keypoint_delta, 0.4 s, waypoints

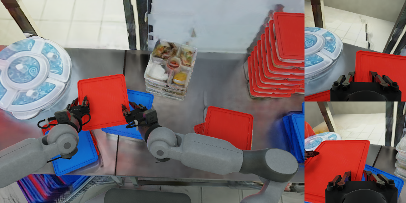R -107 998 432, -47 56 68, 87 19 45, 32. L -290 995 458, -5 59 81, 97 -16 17, 36. Camera 1261, 0 91 41, 100 0 0

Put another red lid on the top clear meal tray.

R540440524522501519518499505 L558451549520498495528498509
